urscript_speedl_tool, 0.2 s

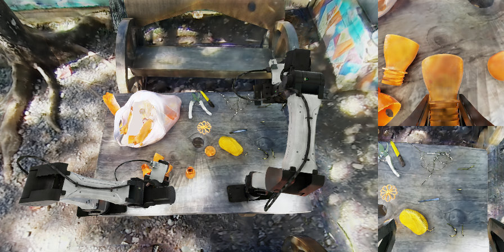R 280 628 456, -2 88 48, 100 -2 7, 98. L -114 883 239, 24 73 64, 95 -5 -31, 30. Camera 937, -1 88 47, 100 1 0

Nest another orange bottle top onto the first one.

speedl(in_tool([0.000, 0.000, 0.000, 0.00, 0.00, 0.00]), a=5) # right
rq_move(0) # right
speedl(in_tool([0.069, 0.073, -0.050, 0.10, -0.95, -0.51]), a=5) # left
rq_move(213) # left
